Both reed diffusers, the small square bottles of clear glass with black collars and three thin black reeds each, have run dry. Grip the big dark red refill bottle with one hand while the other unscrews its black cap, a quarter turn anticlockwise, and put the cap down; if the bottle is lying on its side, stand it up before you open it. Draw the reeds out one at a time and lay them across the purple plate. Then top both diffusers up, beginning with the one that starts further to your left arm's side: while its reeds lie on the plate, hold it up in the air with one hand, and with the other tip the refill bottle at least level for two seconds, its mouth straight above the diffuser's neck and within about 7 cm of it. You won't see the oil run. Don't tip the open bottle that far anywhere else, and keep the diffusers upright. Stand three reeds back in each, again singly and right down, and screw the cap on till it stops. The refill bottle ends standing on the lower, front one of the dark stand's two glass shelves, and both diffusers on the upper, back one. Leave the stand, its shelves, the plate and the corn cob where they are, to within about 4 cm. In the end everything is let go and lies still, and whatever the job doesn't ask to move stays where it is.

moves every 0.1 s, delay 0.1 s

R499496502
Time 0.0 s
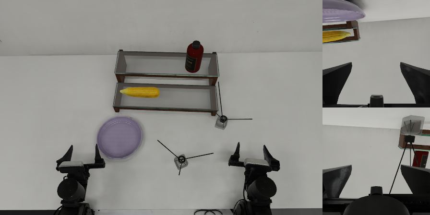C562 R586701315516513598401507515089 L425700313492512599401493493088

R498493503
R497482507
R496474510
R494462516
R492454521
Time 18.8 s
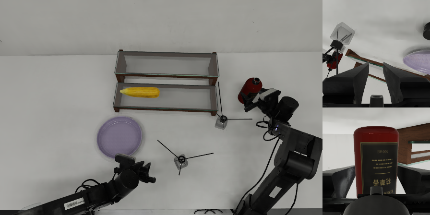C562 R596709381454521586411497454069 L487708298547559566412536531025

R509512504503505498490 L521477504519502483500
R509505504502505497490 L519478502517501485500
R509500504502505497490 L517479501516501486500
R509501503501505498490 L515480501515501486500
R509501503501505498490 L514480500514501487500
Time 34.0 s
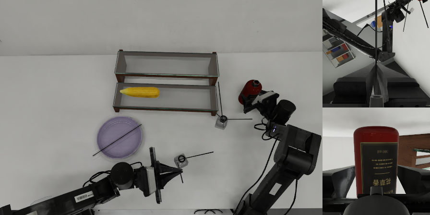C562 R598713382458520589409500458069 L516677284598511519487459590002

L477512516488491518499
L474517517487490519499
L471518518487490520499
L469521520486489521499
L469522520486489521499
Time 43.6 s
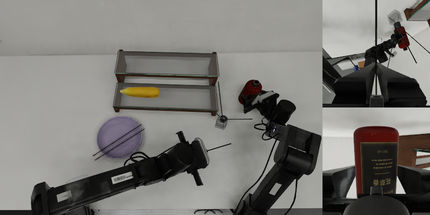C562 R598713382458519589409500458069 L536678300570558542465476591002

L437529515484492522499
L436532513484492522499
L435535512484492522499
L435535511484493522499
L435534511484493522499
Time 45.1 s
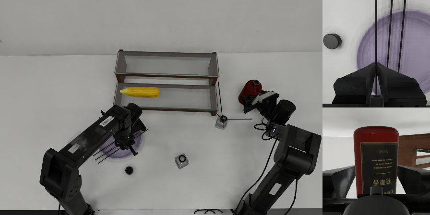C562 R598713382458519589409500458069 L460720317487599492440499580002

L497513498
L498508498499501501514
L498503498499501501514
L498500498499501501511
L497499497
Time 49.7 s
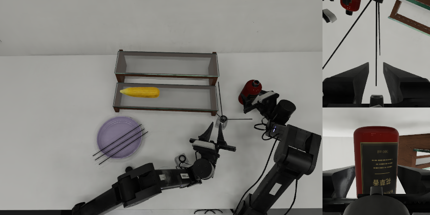C562 R598713382458519589409500458069 L553689331527482595411534532024

hold
L499503499
L499503500
L500502500
hold
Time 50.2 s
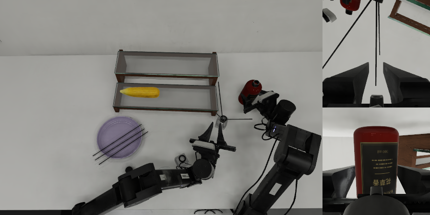C562 R598713382458519589409500458069 L553689331527481595411534532024

hold
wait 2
L502499505
L504498511
L505497518
L507497521
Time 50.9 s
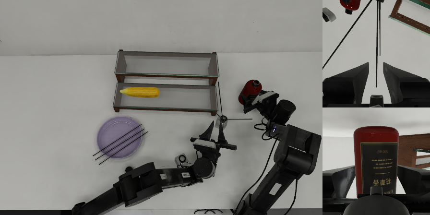C562 R598713382458519589409500458069 L554689333526481595411534531024

L506498519
L506499515
L504501508500501500476
L502501504500501500476
L501502501499501500488
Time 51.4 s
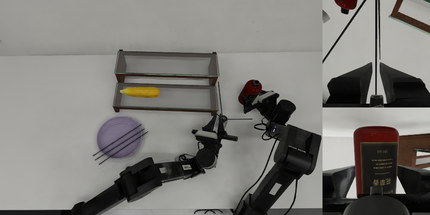C562 R598713382458519589409500458069 L556687340526481595411534531007

hold
hold
hold
hold
hold
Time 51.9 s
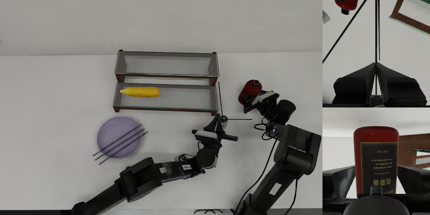C562 R598713382458519589409500458069 L556688340526481595411534531002

hold
hold
L498493499
L495485497500500502500
L491474495
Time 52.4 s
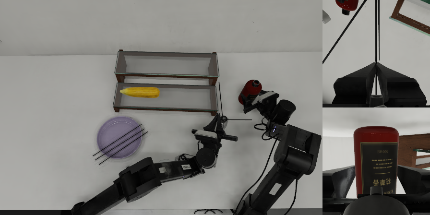C562 R598713382458519589409500458069 L555687340527482595411534532002

L488467494500500501500
L487465492
L487467492
L487468491
L486469491
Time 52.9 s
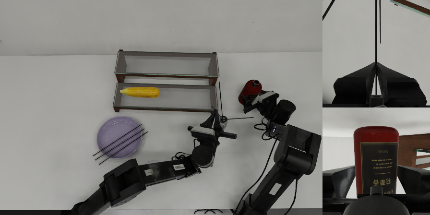C562 R598713382458519589409500458069 L550673337528483595411532532002

L486478494497501503500
L486489497493502507500
L481500501489504512500
L476506503487506514500
L472510504485507515500
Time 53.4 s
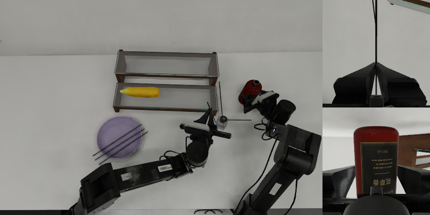C562 R598713382458519589409500458069 L542667335533496594409525533002

L470512503485507515500
L468515502484507517500
L466515502483507517500
L463516502483508518500
L462516502483508518500
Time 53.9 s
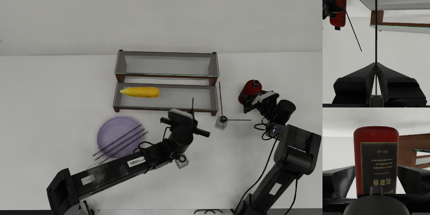C562 R598713382458519589409500458069 L527673336540531586408511539002

L461516502483509518500
L461516501483509518500
L460517500483509518500
L460516500483509518500
L459517500483509518500
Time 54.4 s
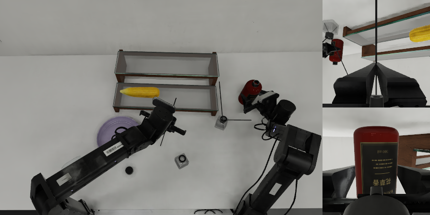C562 R598713382458519589409500458069 L508683336536566566413499549002

L458518500483510518500
L457522500483510518500
L457523500483511518500
L457524501483511518500
L457525501483512517500
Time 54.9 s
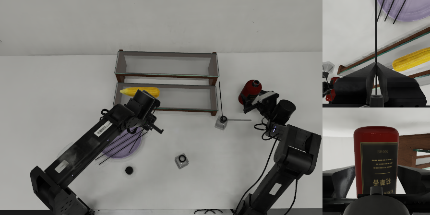C562 R598713382458519589409500458069 L486694336521591537421493561002

L457527501483512517500
L457528501483512517500
L459530502483512516500
L459532502483512516500
L467532502486510514500
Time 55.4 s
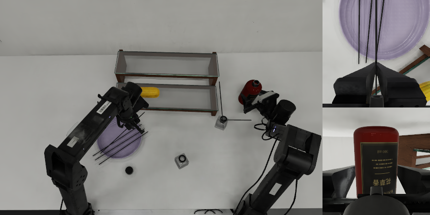C562 R598713382458519589409500458069 L466709336499600505433496574002

L474531502488509512500
L487524503493507507500
L493519503497504504500
L499514503
L500514504
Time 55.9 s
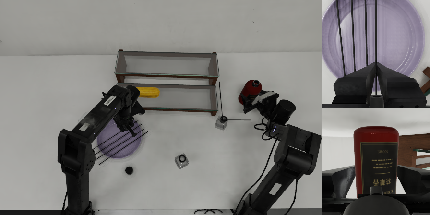C562 R598713382458519589409500458069 L457721335486598489440500580002

L501508504502501500515
L501502504502501500515
L501499504502501500511
L500499503
L500499503
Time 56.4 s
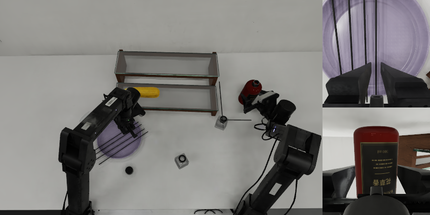C562 R598713382458519589409500458069 L457724335486598489440500580015

L500499503
L500499503
L501499502
hold
hold
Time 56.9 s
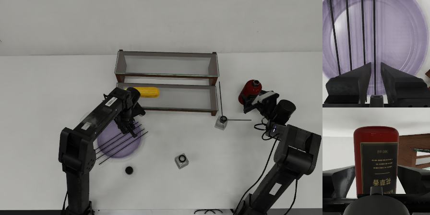C562 R598713382458519589409500458069 L457724336485598490441499581015

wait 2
L500491500
L500483500
L505477498501502497509
L510476497503505494509
L525478497506508487505
L539481497508510483500
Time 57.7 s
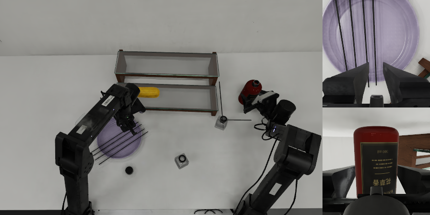C562 R598713382458519589409500458069 L460716336490599496444498583024

L550484498510512479500
L554485499511513478500
L557485500512513478500
L558485501512513478500
L560485500512513477500
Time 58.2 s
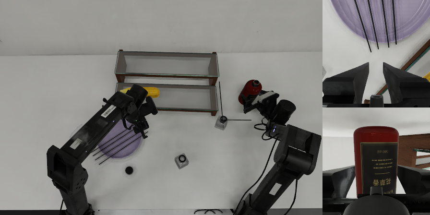C562 R598713382458519589409500458069 L482708336521597512460497592024

L559485500512513477500
L560484500512513477500
L561483500512513477500
L561482500512514476500
L561481499512514476500
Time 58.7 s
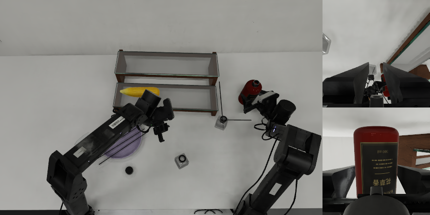C562 R598713382458519589409500458069 L508702335554581522478489597024

L561481498513513476500
L561482497513513477500
L561481497512513477500
L560481497512513477500
L560481495512513476500
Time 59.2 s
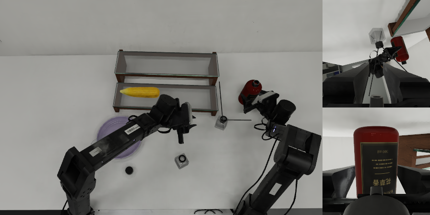C562 R598713382458519589409500458069 L536696334582554521493474596024

L560479494512513476500
L555480494510510479500
L550482494508508483500
L537487495505505488500
L526492497503503493500
